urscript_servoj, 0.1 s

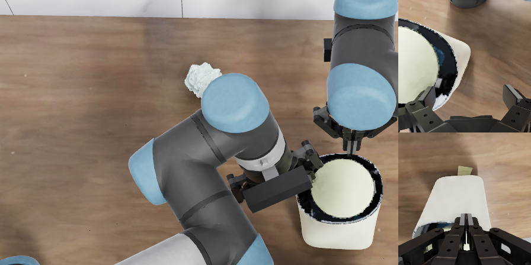R joints -199 -107 118 -85 -101 -7, 302 -267 221, -32 -10 -94, -17 -97 16, 1. L joints -247 -98 116 -122 -105 100, 249 -151 182, -15 -32 -94, -22 93 -28, 85. Camera -5 18 1087, 38 -5 -92, -12 -99 0
servoj([-3.4801, -1.8731, 2.0570, -1.4816, -1.7690, -0.1178]) # right
rq_move(251) # right
servoj([-4.3046, -1.7181, 2.0233, -2.1255, -1.8348, 1.7445]) # left
rq_move(1) # left

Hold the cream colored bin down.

rq_move(254) # right
servoj([-4.3095, -1.7512, 2.0785, -2.2080, -1.8125, 1.9166]) # left
rq_move(0) # left
